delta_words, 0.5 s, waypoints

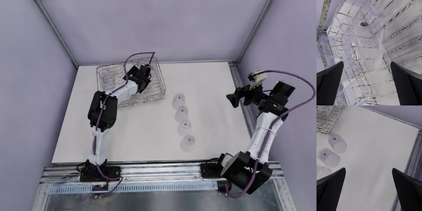R 347 668 463, -43 34 83, 89 0 46, 90. L -187 849 676, -33 59 74, 66 70 -27, 89. Camera 947, -2 86 51, 100 2 0

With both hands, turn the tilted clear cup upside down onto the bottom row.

R tipaway 0 L left 12 down 18 away 37 tipaway 1 cw 1 tipright 1 open 1
